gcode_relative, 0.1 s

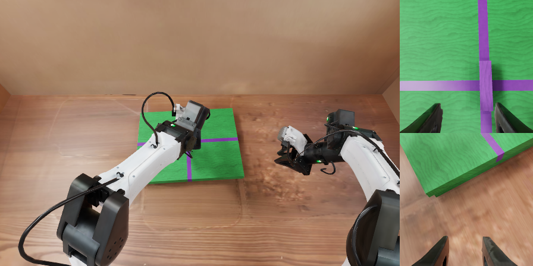R 404 -242 128, 29 60 -75, 89 -45 -1, 26. L 487 60 115, 57 10 -82, 6 -99 -8, 43. Camera 62 5 783, 55 0 -83, -1 -100 0

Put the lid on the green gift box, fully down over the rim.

T1 G91 G1 X0.0 Y0.0 Z0.0 A0.0 B0.0 C0.0 S26.6
T2 G91 G1 X-0.2 Y-0.5 Z0.0 A0.0 B-0.1 C-0.2 S44.3
